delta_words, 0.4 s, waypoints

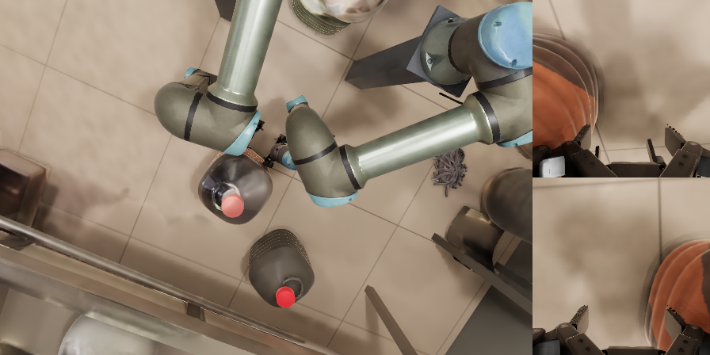R 85 1421 -201, -23 97 -2, -53 -14 -84, 87. L 18 1370 -146, 33 90 -29, 58 5 81, 86. Camera 1531, 4 97 -22, 100 -5 0

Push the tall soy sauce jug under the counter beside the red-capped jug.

R left 2 away 1 tipaway 0 open 1 L right 1 down 1 away 3 open 1
